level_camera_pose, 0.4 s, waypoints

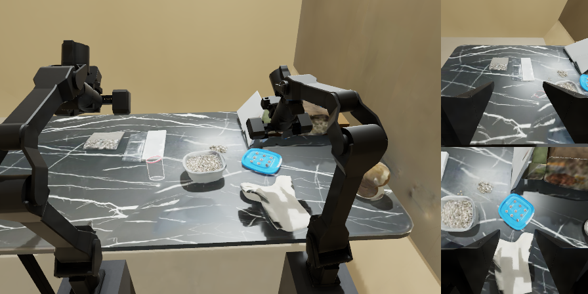R 162 519 791, -10 89 44, 98 0 22, 60. L -327 397 749, -5 66 75, 100 1 5, 86. Camera 675, 0 57 82, 100 0 0
R541630448490589544598500522060 L418599437495566575600501505086

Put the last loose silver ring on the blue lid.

done
